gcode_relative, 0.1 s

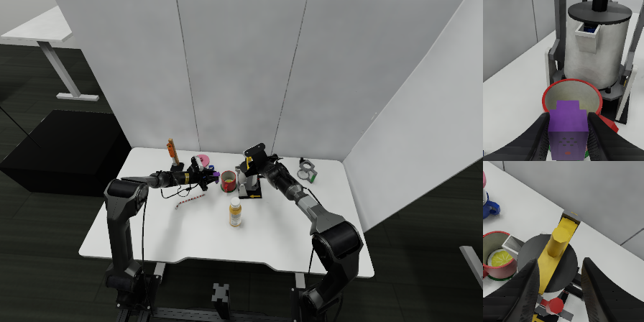R 452 -75 248, 73 32 -61, 54 -81 22, 32. L 452 100 122, 45 -80 -40, -87 -49 0, 28. Camera -116 -43 938, 63 3 -77, 8 -100 3

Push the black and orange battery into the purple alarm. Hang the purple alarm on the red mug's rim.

T1 G91 G1 X0.0 Y0.0 Z0.0 A0.0 B0.0 C0.0 S32.5
T2 G91 G1 X0.0 Y0.0 Z0.0 A0.0 B0.0 C0.0 S11.7
